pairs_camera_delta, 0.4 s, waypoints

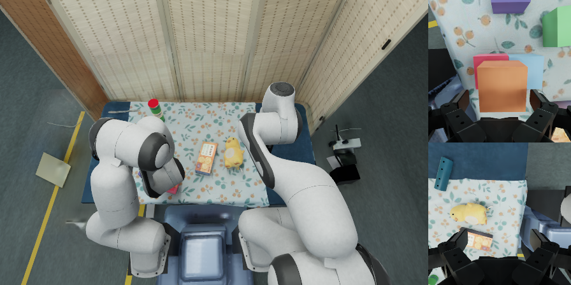R 201 -3 942, 2 47 88, 5 88 -47, 85. L -234 190 1235, -2 46 89, 28 -85 44, 85. Camera 1340, 1 -45 -89

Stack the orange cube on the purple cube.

L: position x=-2 y=+11 z=+41 rotation rx=+0.6 ry=-0.1 rz=-0.2 grip=+1
